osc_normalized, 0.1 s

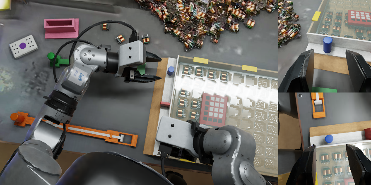R 173 -18 87, -13 51 -85, 98 22 -1, 40. L 311 81 55, 44 -82 -38, -88 -48 1, 41. Camera 100 17 724, 20 11 -97, 47 -88 0

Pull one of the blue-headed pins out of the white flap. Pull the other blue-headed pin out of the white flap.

[0.006, 0.009, -0.016, 0.002, -0.003, -0.002, 0.26, 0.012, -0.014, -0.010, 0.000, 0.000, 0.000, 0.25]
